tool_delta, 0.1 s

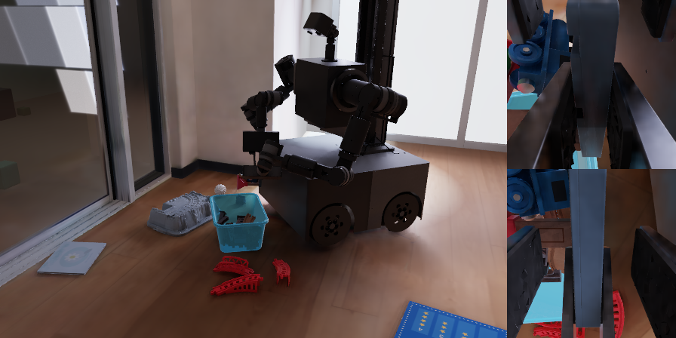R 30 664 1833, -1 99 -16, 100 2 3, 40. L 30 695 1807, -4 48 88, 100 3 3, 11. Camera 950, 0 34 94, 100 0 0

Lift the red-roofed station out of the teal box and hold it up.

R500500500500500500501 L500500500500500500489
